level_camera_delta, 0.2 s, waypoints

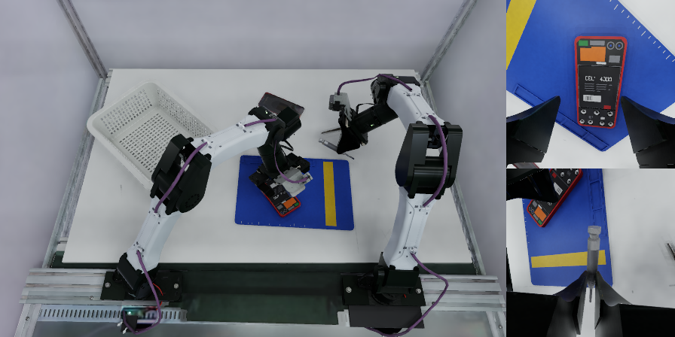R 245 857 537, -72 69 -7, 22 32 92, 14. L 71 893 439, 35 87 -36, -81 9 -58, 91. Camera 946, -1 88 48, 100 1 0

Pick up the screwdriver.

R499500501500500499486 L490522496494507507501
